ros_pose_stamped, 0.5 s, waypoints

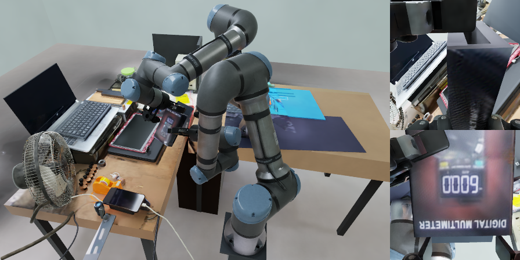R 359 -115 235, -36 -68 -65, 88 -48 2, 79. L 370 -40 149, 92 -26 -30, -39 -65 -65, 34. Camera 73 807 899, 17 -75 -64, -98 -22 0
right_pose: {position: {x: 0.3590, y: -0.1154, z: 0.2351}, orientation: {x: 0.782, y: 0.460, z: -0.359, w: 0.221}}
right_gripper: {position: 0.0794}
left_pose: {position: {x: 0.3698, y: -0.0402, z: 0.1490}, orientation: {x: -0.702, y: 0.394, z: -0.576, w: 0.140}}
left_gripper: {position: 0.0344}

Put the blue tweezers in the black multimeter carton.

right_pose: {position: {x: 0.3285, y: -0.2292, z: 0.2207}, orientation: {x: 0.791, y: 0.565, z: -0.199, w: 0.124}}
right_gripper: {position: 0.0278}
left_gripper: {position: 0.0149}
